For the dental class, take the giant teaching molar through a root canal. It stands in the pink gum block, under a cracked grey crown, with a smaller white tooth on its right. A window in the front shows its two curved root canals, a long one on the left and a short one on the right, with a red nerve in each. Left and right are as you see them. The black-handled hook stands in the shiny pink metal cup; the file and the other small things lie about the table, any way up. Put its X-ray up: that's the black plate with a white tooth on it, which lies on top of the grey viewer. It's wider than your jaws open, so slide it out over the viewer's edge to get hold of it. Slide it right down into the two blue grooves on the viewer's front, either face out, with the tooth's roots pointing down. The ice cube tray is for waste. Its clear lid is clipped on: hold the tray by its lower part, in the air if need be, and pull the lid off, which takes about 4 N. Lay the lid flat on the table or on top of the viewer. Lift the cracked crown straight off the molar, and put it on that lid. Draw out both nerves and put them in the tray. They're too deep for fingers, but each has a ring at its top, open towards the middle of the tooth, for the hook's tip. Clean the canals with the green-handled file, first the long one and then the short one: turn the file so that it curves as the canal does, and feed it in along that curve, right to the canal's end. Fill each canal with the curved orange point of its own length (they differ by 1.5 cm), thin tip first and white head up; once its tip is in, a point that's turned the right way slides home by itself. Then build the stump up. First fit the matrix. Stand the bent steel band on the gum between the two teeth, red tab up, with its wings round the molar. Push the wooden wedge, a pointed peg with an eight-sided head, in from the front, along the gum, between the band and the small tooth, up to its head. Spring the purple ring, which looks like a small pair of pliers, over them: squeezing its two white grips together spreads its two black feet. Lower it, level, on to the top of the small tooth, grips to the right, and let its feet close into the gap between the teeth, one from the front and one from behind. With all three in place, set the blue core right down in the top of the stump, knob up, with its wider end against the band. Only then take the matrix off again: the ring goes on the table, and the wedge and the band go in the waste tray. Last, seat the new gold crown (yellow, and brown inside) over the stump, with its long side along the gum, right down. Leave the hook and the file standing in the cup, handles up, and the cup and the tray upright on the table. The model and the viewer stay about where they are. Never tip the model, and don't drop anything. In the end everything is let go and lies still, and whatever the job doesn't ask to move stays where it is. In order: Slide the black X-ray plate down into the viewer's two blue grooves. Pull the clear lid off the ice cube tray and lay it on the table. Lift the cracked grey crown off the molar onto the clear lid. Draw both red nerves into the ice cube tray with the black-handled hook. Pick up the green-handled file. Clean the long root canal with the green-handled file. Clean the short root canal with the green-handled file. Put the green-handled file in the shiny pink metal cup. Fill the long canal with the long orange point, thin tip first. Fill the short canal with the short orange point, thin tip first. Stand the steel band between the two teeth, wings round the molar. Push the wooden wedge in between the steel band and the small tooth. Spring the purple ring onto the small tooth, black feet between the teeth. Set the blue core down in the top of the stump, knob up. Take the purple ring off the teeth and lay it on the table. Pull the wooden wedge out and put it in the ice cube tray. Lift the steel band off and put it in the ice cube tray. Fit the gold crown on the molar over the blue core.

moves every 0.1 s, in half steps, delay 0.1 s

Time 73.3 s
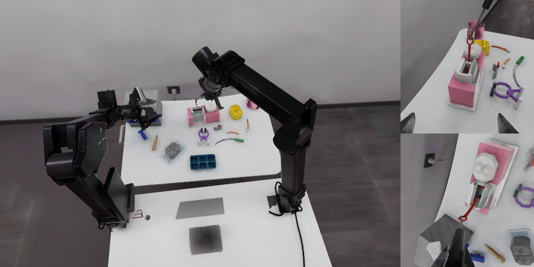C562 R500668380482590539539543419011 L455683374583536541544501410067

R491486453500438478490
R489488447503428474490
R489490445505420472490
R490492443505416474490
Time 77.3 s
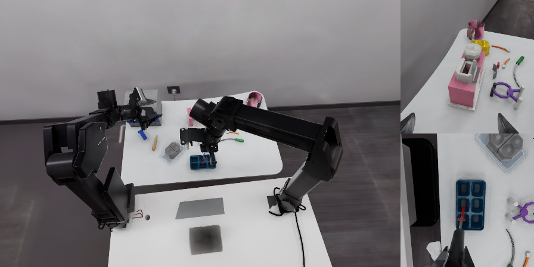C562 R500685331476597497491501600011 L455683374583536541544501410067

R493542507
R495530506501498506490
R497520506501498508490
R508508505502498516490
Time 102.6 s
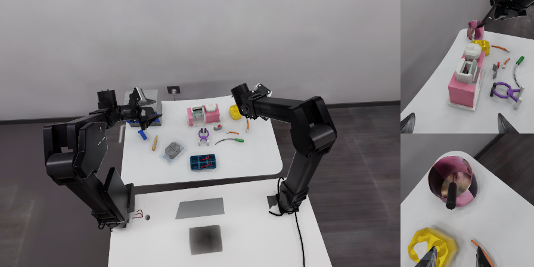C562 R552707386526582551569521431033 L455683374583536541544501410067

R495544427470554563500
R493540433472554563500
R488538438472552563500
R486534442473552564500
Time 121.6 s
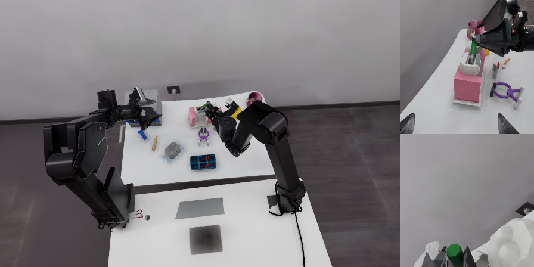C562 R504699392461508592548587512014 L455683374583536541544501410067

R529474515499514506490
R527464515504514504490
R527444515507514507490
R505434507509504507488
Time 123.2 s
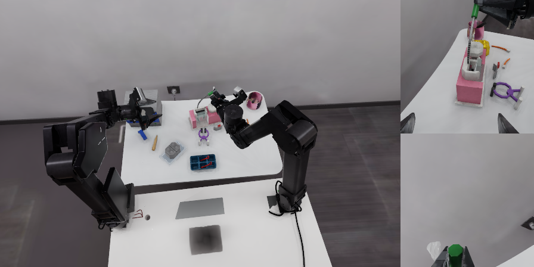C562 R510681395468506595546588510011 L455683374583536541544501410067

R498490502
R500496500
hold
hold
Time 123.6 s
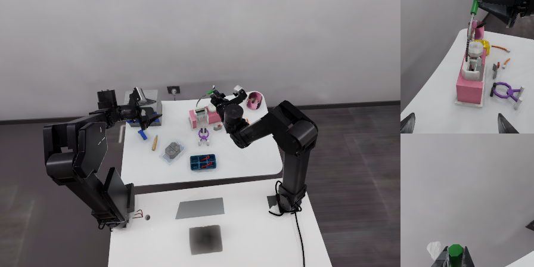C562 R509679395468505595545588511011 L455683374583536541544501410067

hold
hold
R491502487498490502490 L505500490490498501461
R482504476496480504490 L512498483478496500461
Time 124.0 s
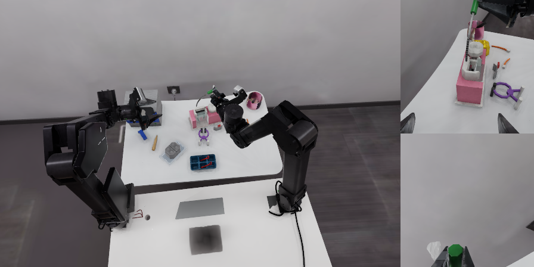C562 R509679394467505594545589511011 L455683373583537541544500410053

R472504457492466503490 L519494470466492503475
R468506442490458503490 L524490460457488504494
R458508421485444505490 L534484445443486504500
R449510404483434506490 L539484434431482503500
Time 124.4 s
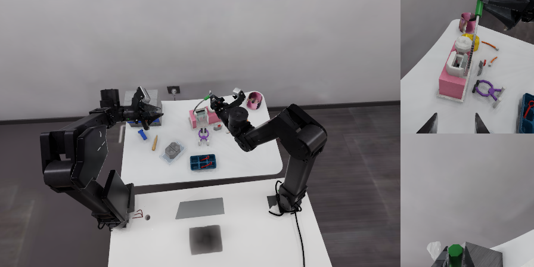C562 R503679383444508583538591517011 L460680366581548535549480415029

R439508387481422508490 L546482420421480504500
R434508377481414508490 L549480412415480506500
R436506379481416506490 L547478414417480504500
R441506386483422506490 L542482420419480504500
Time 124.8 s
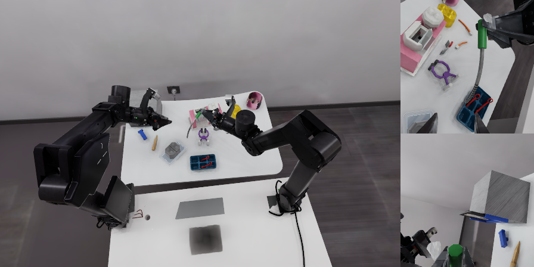C562 R492679362411510544521595522011 L470674351577561516557445439029

R453504407485438505490 L535486435433484503500
R464502422489448505490 L529486447445488503500
R479506452492466503490 L519492468466492503500
R489508473496480502490 L512496481480494502500
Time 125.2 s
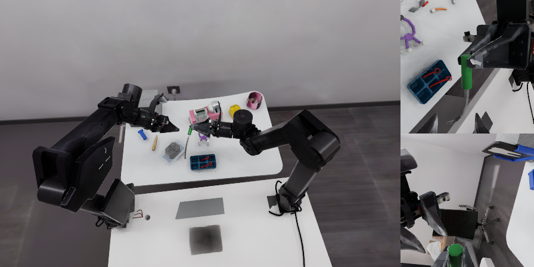C562 R486678347401508511510597521011 L476671342576565500561429465029

R495504489498492500490 L505500490490496501500
R497502494 L500500496494498501500
R498504496
R498504498
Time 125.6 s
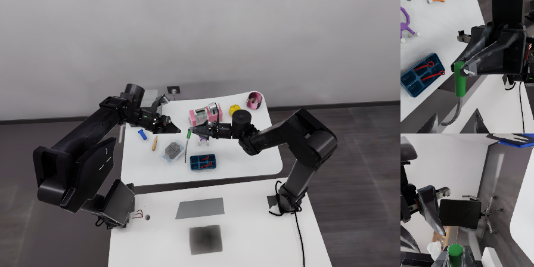C562 R485678346401508509509597521011 L477670341576565499561428468029

R498504498
R500504498
hold
hold
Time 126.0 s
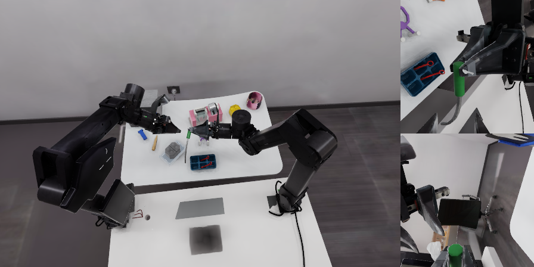C562 R485678345401508508509598520011 L477670341576565498562428469029

hold
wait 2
L512512501
L524522504502498502500
L538534502
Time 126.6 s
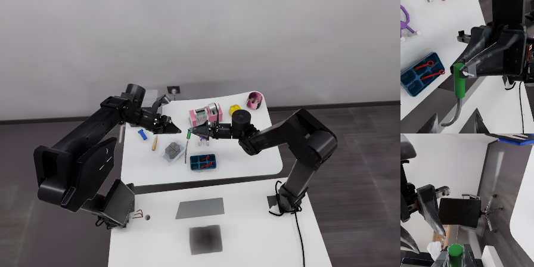C562 R485679345401508508509598520011 L479672341575566498562428469029

L546538503
L540532500
L530524501
L520514502
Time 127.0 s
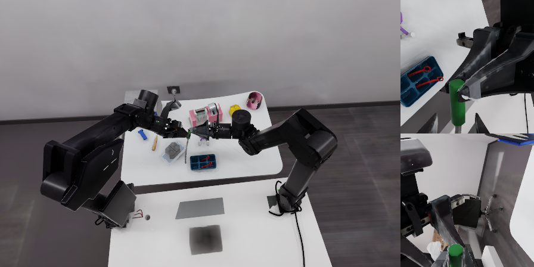C562 R485679345401508508509598520011 L486678340575566499563429469029

L518512500
L510506501500502498500
L502502500
L500498500502502498471
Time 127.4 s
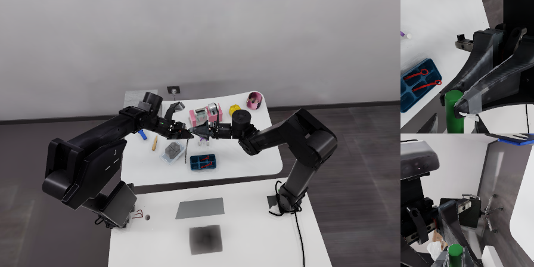C562 R485679345401508508509598520011 L488680340575567499563429470029

L502496498502502498471
L502496498502502498485
L500498500502500500489
L500498500502500500489
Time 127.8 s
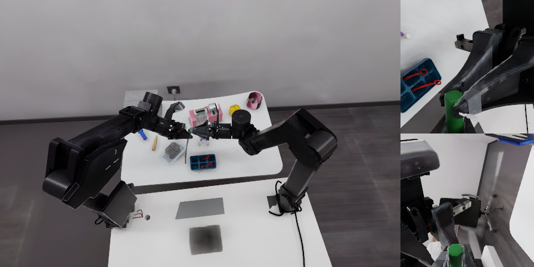C562 R485679345401508508510598520011 L488680340575566498562428469012

L500498500502500500489
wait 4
R500500502500500500514
R500500502500500500512
R500500500500500500509
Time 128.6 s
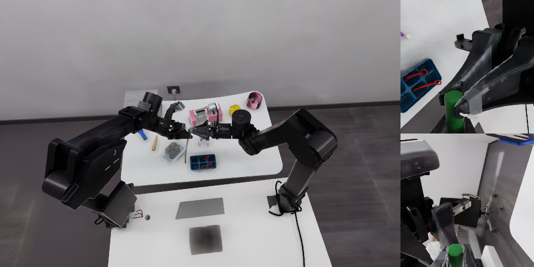C562 R485678346401508508509597520021 L488680340575566499562428469012

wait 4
R502500498
R510502497
R519502494500498500500
R537498492500496500500
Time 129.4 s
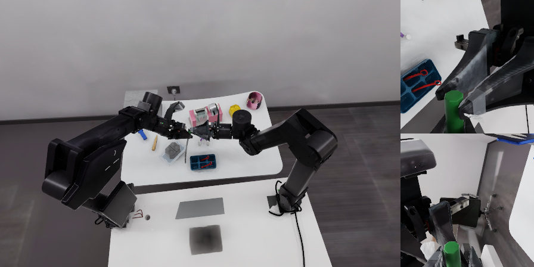C562 R487679345401509507510598519022 L488680340575566499562428469012

R553494491 L500500502
R565498494500502496500 L503500506496498496490
R568502499499506494500 L505500511495498493490
R556524504494514483500 L516506522487494487490
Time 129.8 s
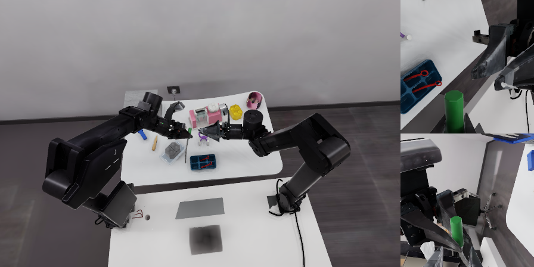C562 R498678345401510509511598518022 L488680341576565499562428470012

R544546504486522475500 L523512528480490484490
R534558505483524472500 L532526541468486479490
R529560507483522474500 L537536550462484474490
R522542504490516481500 L535538548462484474490
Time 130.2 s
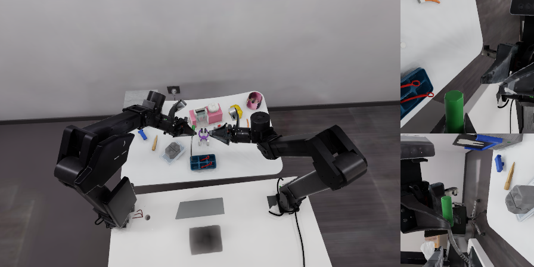C562 R505687345405526519528596506022 L493687348583556494555418488012

R518524504493510487500 L532530543466484476490
R508508503498504496500 L523520530476488483490
R502502502 L514516518481494490490
L507504509490498495490
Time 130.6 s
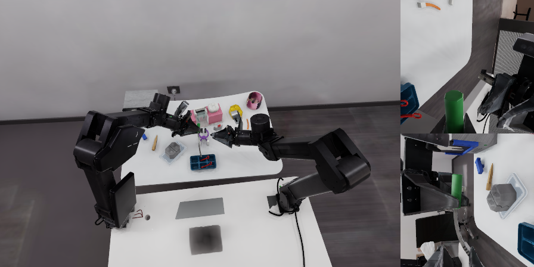C562 R506690345408531522532595502022 L497693354588547493547412506012

L504498502494498495490
L502494500
L500494500
L500494498
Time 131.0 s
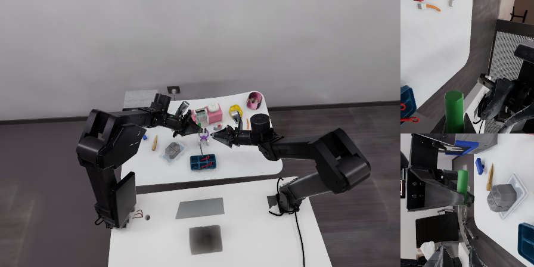C562 R506690345408531522532595502022 L498694355588546493547412508012

L500494498
L500496498
hold
hold
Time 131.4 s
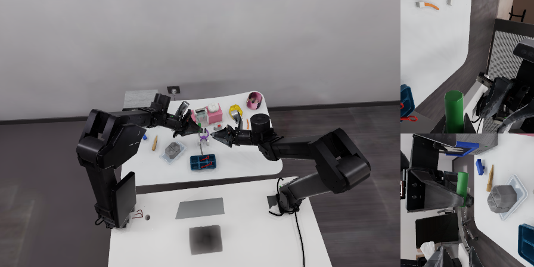C562 R506689345408531522532595503022 L498693355589545492546412509012

hold
R485500507502500502500
R473502513504502502500
R456504518504502504500
R448506519
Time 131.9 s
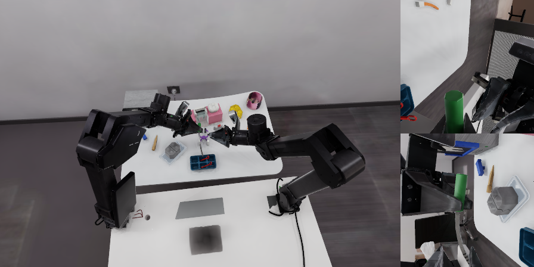C562 R502691346407530523532595504022 L498693355589545492546411509012

R454508514
R467506511
R477504508
R479504508500500500500
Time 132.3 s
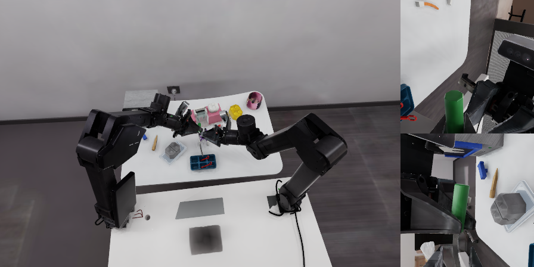C562 R495694348407530523532595504022 L498693355589545492546411509012

R489500505
R498500502
R502500500498500500478
R502500500498500500478
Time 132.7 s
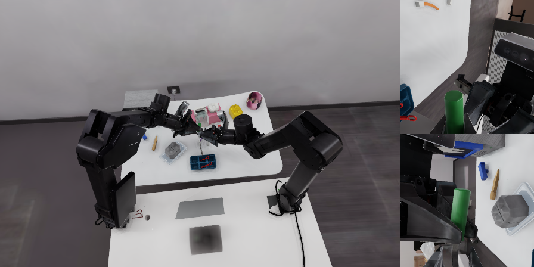C562 R493694348407530523532595504010 L498693355589545492546411509012

R502500500498500500490
hold
hold
hold
hold
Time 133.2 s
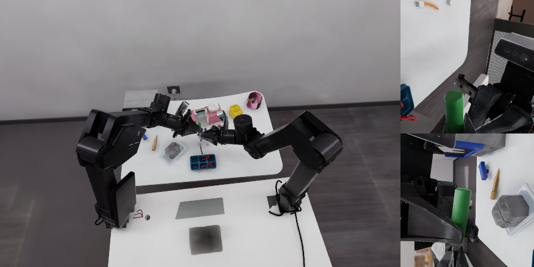C562 R493694348407530522532595504004 L498693355589545492546411509012

hold
hold
hold
L500500502500502500514
L500500502500502500512
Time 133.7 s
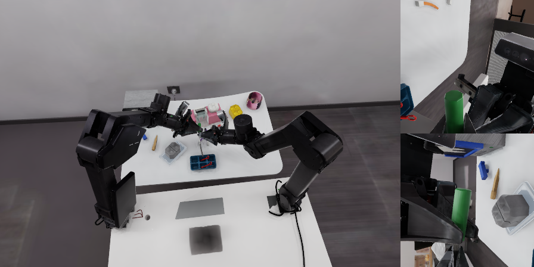C562 R493694348407530522532595504004 L498693355589545492546411509013

L500500500500500500509
R498496500 L500504498
R498496500 L500504498
R498496500
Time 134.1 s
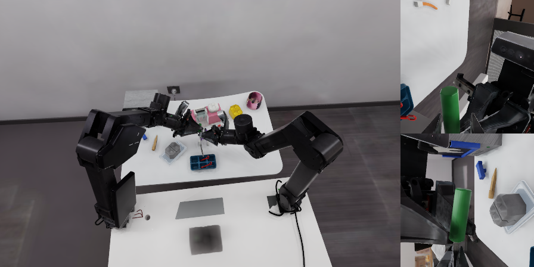C562 R494694348408531522532595503004 L497693355589545492545411508022

R498496500
R498496500 L498500500
L490494501500502500500
L482490500
